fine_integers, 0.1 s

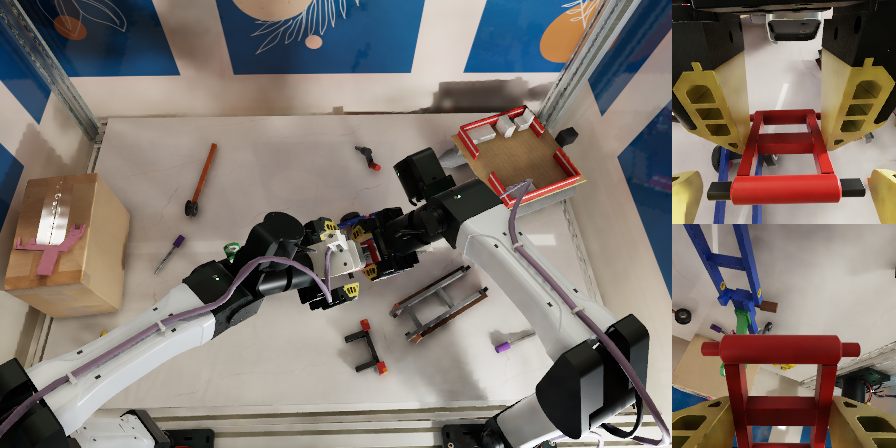R 288 -64 193, 2 62 -78, -92 -30 -26, 45. L 274 -32 206, 39 -73 -56, -92 -28 -27, 84. Camera -37 -10 905, 48 -1 -88, -2 -100 0
28843,-6390,19321,-21099,13993,4585,4461,27359,-3235,20570,19109,-16245,12331,8368

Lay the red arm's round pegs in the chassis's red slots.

28844,-6390,19323,-21099,13993,4584,0,27525,-3406,20760,19193,-16075,12510,8481
